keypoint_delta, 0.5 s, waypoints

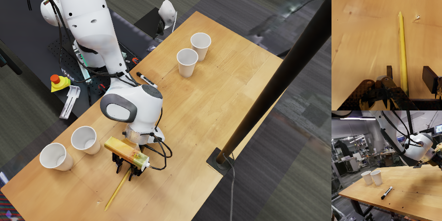R -160 862 172, -33 76 -56, -87 -1 49, 45. Camera 893, -1 90 44, 100 2 0

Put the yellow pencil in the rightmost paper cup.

R496516493505500498497501503
